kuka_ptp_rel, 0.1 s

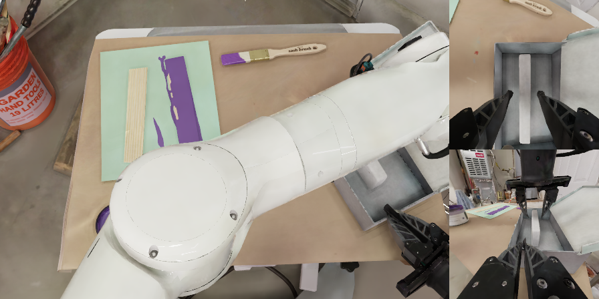R joints -140 -67 107 -123 19 2 29, 322 -211 66, 82 47 -33, 50 -87 0, 0. L joints 12 -110 6 -46 -160 -1 77, 454 -186 71, 22 0 -97, 37 -92 9, 50. Camera 173 55 719, 39 -3 -92, -7 -100 0

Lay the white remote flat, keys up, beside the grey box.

L: PTP_REL {A1 0.25, A2 -0.25, A3 0.15, A4 0.60, A5 0.09, A6 0.25, A7 -0.30}
L: GRIP(50.2)
